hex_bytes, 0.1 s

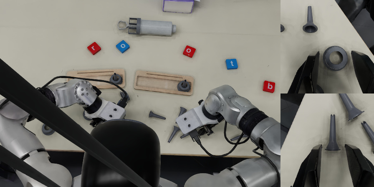R 154 933 306, -24 96 -13, -47 0 88, 32. L -60 931 300, 55 75 -38, -55 -2 -84, 44. Camera 955, 0 91 40, 100 0 0

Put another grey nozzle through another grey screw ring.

8028058068008008009997FC7FF8088008008007BD
